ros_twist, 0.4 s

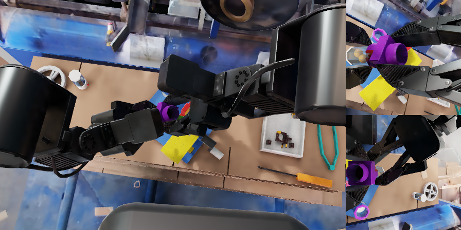R 299 56 182, 0 55 -84, 100 0 0, 42. L 298 92 128, 45 -40 -80, -86 -41 -29, 32. Camera 148 24 773, 25 4 -97, 16 -99 0

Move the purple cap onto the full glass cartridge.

right_twist: {linear: {x: 0.002, y: 0.001, z: 0.001}, angular: {x: 0.00, y: 0.00, z: 0.00}}
right_gripper: {position: 0.030}
left_twist: {linear: {x: 0.000, y: 0.001, z: 0.000}, angular: {x: 0.00, y: 0.00, z: 0.00}}
left_gripper: {position: 0.019}
